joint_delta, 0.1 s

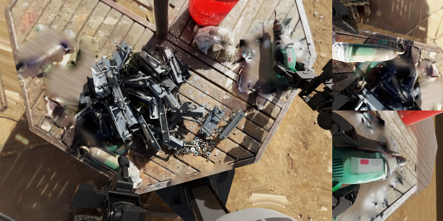R joints 5 -31 -1 -67 -38 9 7, 457 -500 28, 79 -9 -61, -18 -98 -9, 82. L joints 50 31 1 -136 79 9 71, 188 349 116, 29 34 -89, 78 -63 1, 92. Camera 343 116 752, 3 -4 -100, -24 -97 3

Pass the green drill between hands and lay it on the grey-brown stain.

R494497503510515488489459 L492496493506496499508500
